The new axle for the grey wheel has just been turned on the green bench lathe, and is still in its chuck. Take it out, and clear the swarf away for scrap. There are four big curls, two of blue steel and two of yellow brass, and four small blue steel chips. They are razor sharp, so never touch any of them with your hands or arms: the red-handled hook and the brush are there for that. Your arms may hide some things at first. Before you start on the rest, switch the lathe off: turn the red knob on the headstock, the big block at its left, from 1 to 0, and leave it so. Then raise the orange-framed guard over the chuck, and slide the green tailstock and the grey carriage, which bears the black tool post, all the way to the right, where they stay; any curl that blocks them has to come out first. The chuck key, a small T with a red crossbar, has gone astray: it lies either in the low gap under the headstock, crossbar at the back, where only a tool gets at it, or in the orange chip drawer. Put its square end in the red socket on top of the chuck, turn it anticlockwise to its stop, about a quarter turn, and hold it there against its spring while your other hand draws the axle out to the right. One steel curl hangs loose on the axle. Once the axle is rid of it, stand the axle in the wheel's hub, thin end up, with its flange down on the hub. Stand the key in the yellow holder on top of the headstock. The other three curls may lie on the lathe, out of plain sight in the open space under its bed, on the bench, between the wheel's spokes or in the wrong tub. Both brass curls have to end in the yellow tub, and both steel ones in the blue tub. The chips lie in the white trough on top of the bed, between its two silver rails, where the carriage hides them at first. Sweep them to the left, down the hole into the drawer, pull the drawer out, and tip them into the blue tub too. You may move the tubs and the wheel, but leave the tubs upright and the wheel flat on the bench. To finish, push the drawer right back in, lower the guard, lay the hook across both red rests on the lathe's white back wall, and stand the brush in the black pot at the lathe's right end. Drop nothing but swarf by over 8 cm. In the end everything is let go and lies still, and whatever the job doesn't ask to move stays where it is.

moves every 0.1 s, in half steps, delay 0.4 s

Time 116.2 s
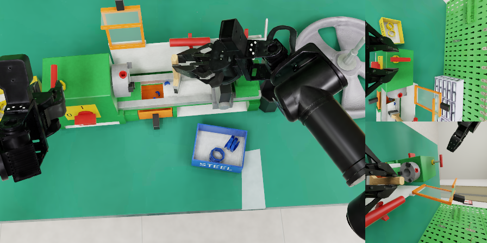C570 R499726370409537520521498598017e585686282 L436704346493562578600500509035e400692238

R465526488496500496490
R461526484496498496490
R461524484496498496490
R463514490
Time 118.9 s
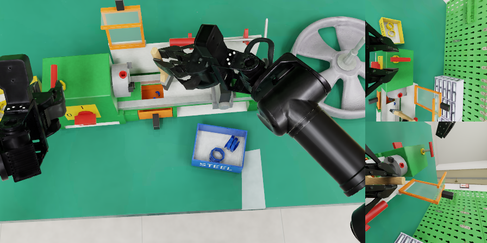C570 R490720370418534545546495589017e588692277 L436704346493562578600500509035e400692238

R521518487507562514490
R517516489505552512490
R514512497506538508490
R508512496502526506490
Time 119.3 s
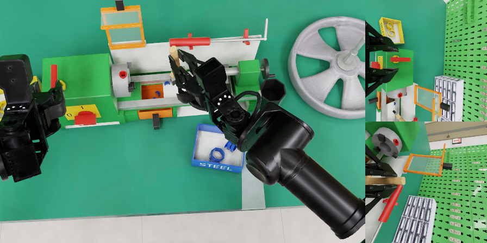C570 R500722372453520586587494549017e589706264 L436704346493562578600500509035e400692238

R506508498500514504490
R500504498e502496506
R502504498e508496506
hold
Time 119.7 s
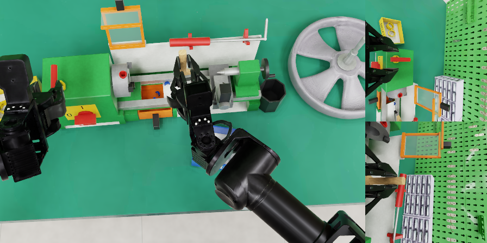C570 R504723371484513598599499516017e578713257 L436704346493562578600500509035e400692238

hold
hold
hold
hold
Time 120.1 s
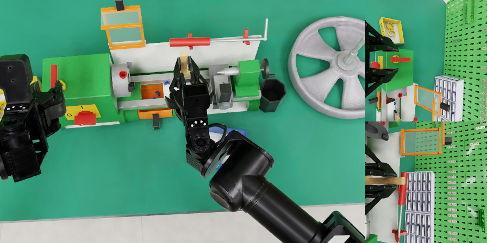C570 R504724371488513598599500512017e576713257 L436704346493562578600500509035e400692238

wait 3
R498504504
R498508508498502500490
R494508508
R494506506e503488520
R496508508498500500490e507486522
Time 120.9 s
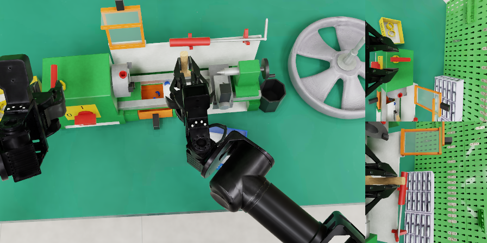C570 R504724371488513598599500512017e576713257 L436704346493562578600500509035e400692238

R498506508
R498506504
R496512502
R494510502e503492514
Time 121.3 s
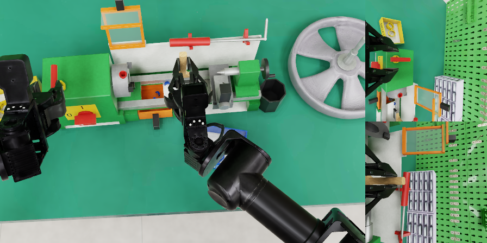C570 R503727372489515598599501511017e575712258 L436704346493562578600500509035e400692238

R494512500e505490514
R500508502
R500510502
R500504502
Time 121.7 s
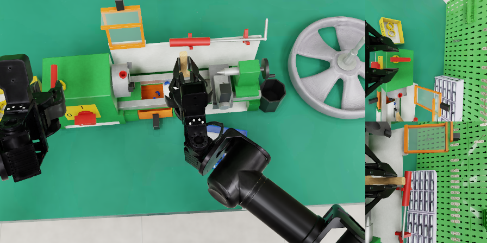C570 R503729373489515598599500511017e575711260 L436704346493562578600500509035e400692238

hold
hold
hold
hold
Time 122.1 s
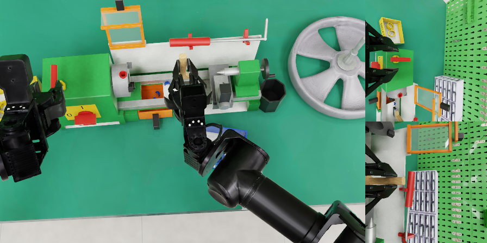C570 R503731373489515598599500511017e576710261 L436704346493562578600500509035e400692238

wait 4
R494500500
R488500499
R484500497
R486500497
R486500497e497490516
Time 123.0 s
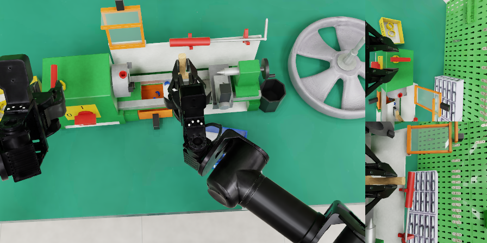C570 R503731373489515598599500511017e575710261 L436704346493562578600500509035e400692238

R486500497e499488518
R490500499
R492500500
R488500497
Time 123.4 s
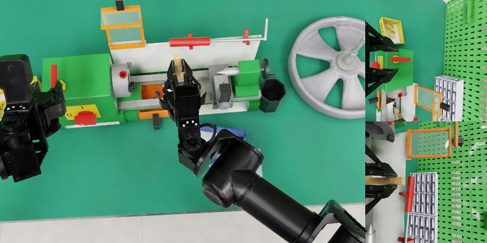C570 R500731373489515598599500511017e574710262 L436704346493562578600500509035e400692238

R486500497
R490500499e497490514
R490500497e499488516
R488500499
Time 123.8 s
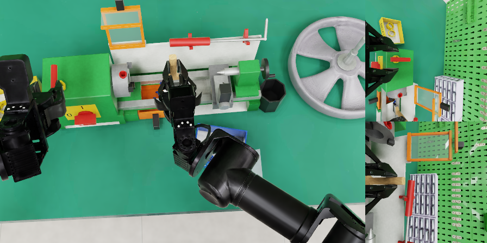C570 R497731372489515598599500512017e573708264 L436704346493562578600500509035e400692238

R490500499
R490500497
R496500498
Re502494508
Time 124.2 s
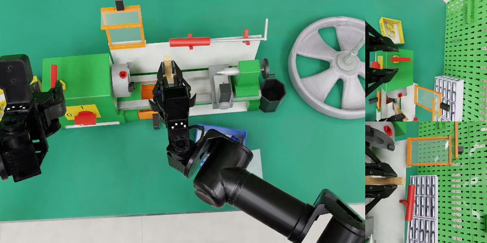C570 R494731372488515598599500512017e571707266 L436704346493562578600500509035e400692238

Re504494508
R504500502
R506500502
R504500502
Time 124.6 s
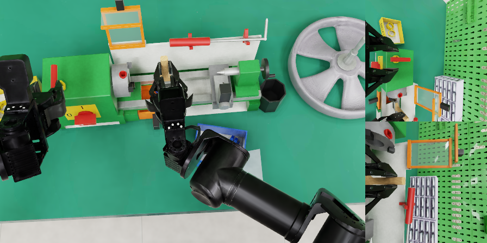C570 R493731371488515598599500512017e570707266 L436704346493562578600500509035e400692238

hold
hold
hold
hold
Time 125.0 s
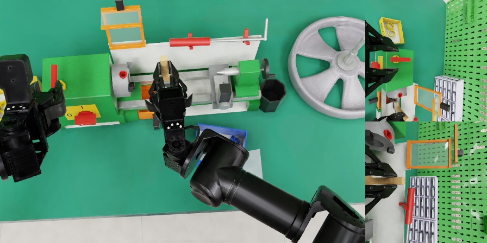C570 R493731372488515598599500512017e570706267 L436704346493562578600500509035e400692238

R502472494 L500500500500500500464
R503444486 L500500500500500500464
R507416480500490508490 L500500500500500500477
R517406477497482514490
R552402471499478516490 L515490521500502500500
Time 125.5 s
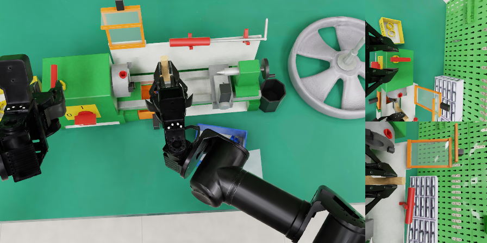C570 R493730371489515598599500511017e572706267 L436704346493562578600500509029e400692238

R574402462501474516490 L530478544500506498500
R606426460503478510490 L548458569502514498500
R620448461506482508490 L557446585504518500500
R630474463506486504490 L563436596504520500500
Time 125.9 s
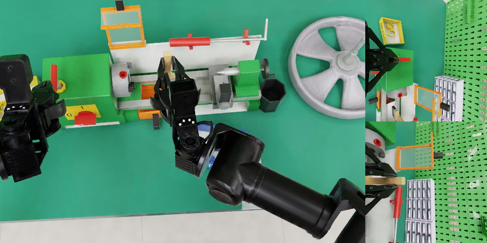C570 R496715366480517596598507520017e584703268 L436704347493562578600500509000e401692240

R634490465508488500490 L565432596502520502500
R636510470508490496490 L569436594498516504500
R638524474508492494490 L575442592494512504500
R635540480508492494490e564452423 L577452586492506502500
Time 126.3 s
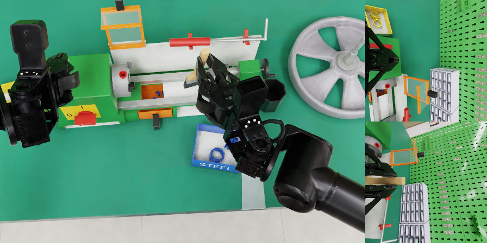C570 R517701359463512592592514536017e611695260 L446696361501562578600499499000e407688255

R635550486510492493490e546462434 L576456582490502501500
R618566499509490490490 L561470561490500501500
R602574508509488490490 L544476544494500502500
R559570523508486494490 L519488523e515460515
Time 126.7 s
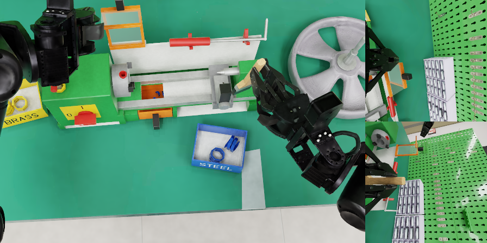C570 R543701353455505589589510545017e631684245 L459686380508565576599501489000e420675275

R522570535506486496490 L508494506e496480502
R490556539504492500490 L492500502
R480544541 L496502500
R481522523
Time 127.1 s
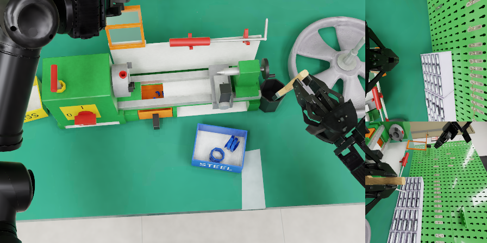C570 R565712353446500584584502554017e635682238 L471681391508569572599500488000e432662286

R492504508
hold
hold
hold
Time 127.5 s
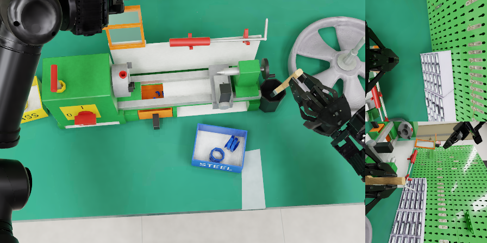C570 R564723360442499582582500558017e628691242 L471681391508569572599501488000e432660286

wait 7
R500520504502502500490 L501522512
R502542506504504502490 L503544522
R502560504 L506548506
R500570502 L507540488
R500560502 L506526456
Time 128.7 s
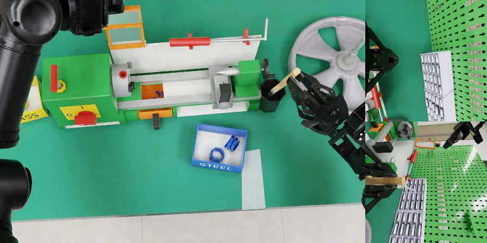C570 R563724361442498582582500558017e626693243 L471681392508569572599501488000e432660286

R500548500 L504516428
R502540500 L507522414
R502538502 L507528414
R502524502 L507538416500500498500
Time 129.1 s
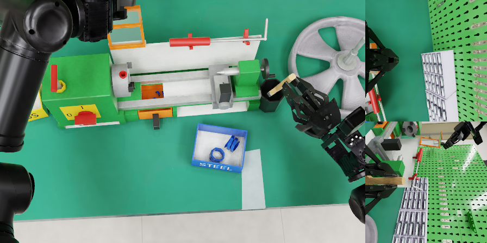C570 R563734362443496582582500557017e619699245 L471688392507569572599501489000e431664285

R500508500 L507544418504500498500
L506554420508502498500
L504560424512502499500
L502570430514500497500
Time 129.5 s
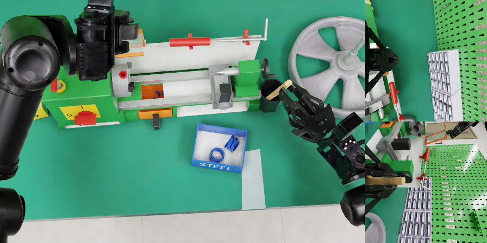C570 R563741362443497582582500557017e614703246 L473691375507568572599501489000e425677277

L502576434514500497500
L503584444512502499500
L505588454512502499500
L506578466508502498500
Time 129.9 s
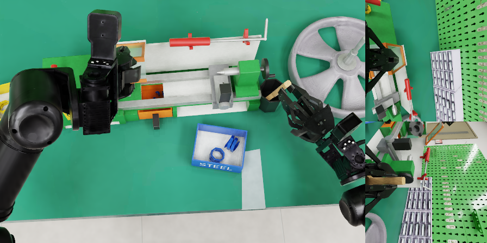C570 R563742362443497582582500557017e613703247 L474700361508562578599501489000e418690264

L505568474502502498500
L503548486502500498500
L503542490
L500526494
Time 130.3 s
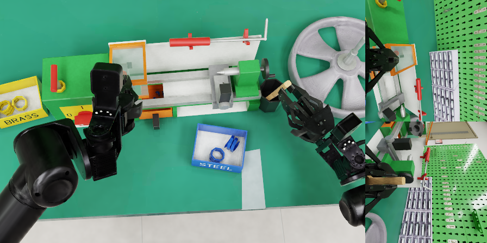C570 R563742362443497582582500557017e613703247 L474714352509551585599501489000e412700247

L498514496
L498514496
L498514496
L498514496
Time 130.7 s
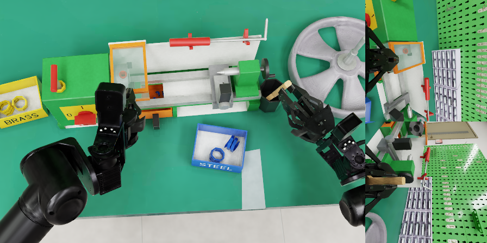C570 R563742362444497582582500557017e613703247 L474721350510549587599500489000e412703241

L498514496
L498514496
L498514496
R500500500502500500515 L495496474498500502535
R500500500502500500515 L493480454498500502535
R498504500500500500513 L501480446502498500527
R498502500500500500505 L505488446504496500509
R513502481 L517522449502494500500
R528502460 L522544459504490500500
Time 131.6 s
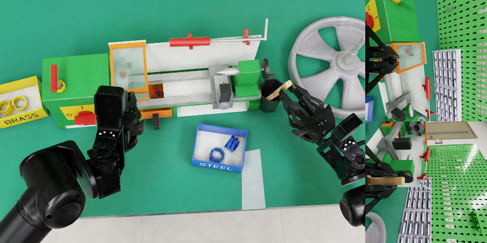C570 R563742362444496583583499556022e613703246 L474720347509550586599500489017e411703239

R541500448496500498500 L534586470504490498500
R541496446494498496500 L537610484506490496500
R541476448489494489500 L537634486506490498500
R539460450481492485500 L539638488506488498500
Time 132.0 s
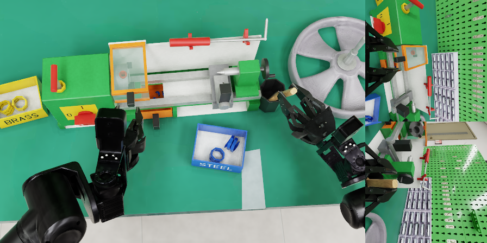C570 R564742360443496582582499557029e615702245 L475720338504546589600502494034e410704233

R537442452479490483500 L537632486504490498500e580544466
R533440452477490483500 L533618490506490500500e580538472
R526452463483492485500 L519594511504492500500
R519462475489494487500 L514574531502498500500
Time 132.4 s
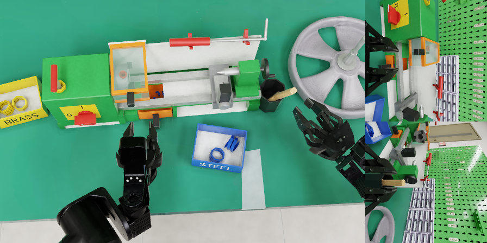C570 R572739350441504581581500559029e627693237 L481739336496538593600501503034e419713225

R509482488494498494500 L501544552
R504488498 L499532558
L495520560
L493514556
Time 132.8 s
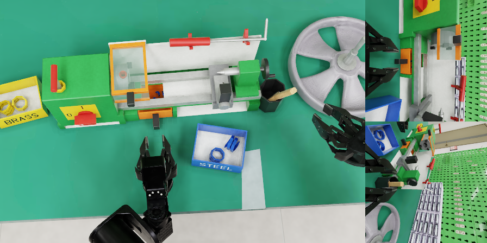C570 R578729341438523575577500564029e641672233 L486760337491533594600500509034e433719223

L496508532
L497500512
hold
hold
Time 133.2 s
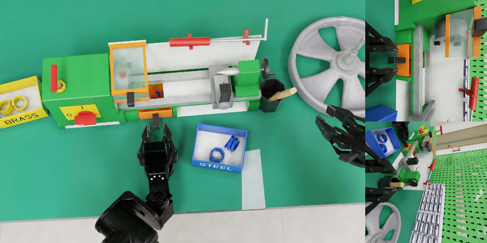C570 R579727340438525574577500564029e642668232 L486767348491532594600501509034e440720230

hold
L500500502500500500466
L502500502500500500466
L502500500500500500478
L500500500500500500485
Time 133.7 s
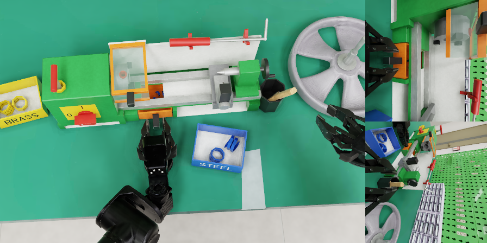C570 R579727340438525575577499564029e642668232 L485767351491532594600501509034e442720232

L500500500500500500485
L500500500500500500485
hold
hold
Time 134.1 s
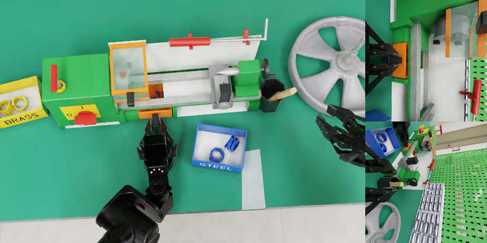C570 R579727340438525575577499564029e642668232 L485767351491532594600501509016e441720232

L504500472
L507500444
L508504424
L510504420
L511502414
L511500410
L510478426
L509454442
